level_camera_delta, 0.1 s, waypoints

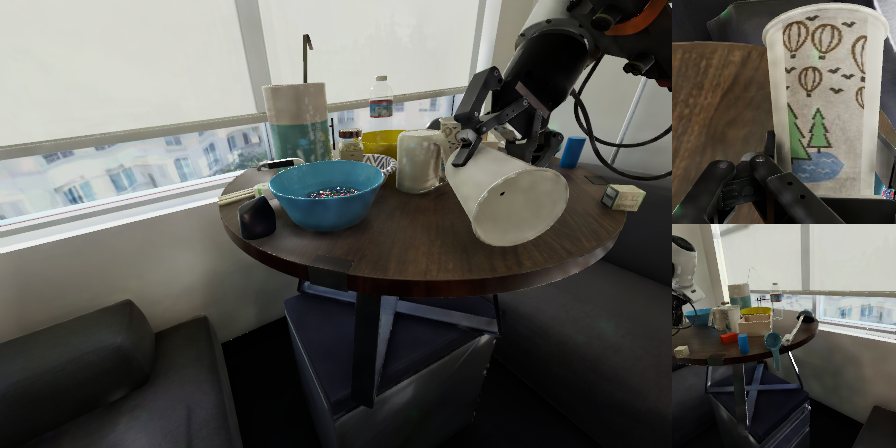R 167 117 316, -54 75 -38, -79 -61 -8, 69. Camera 196, -3 47 88, 100 7 0

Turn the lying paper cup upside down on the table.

R501491497511487512460
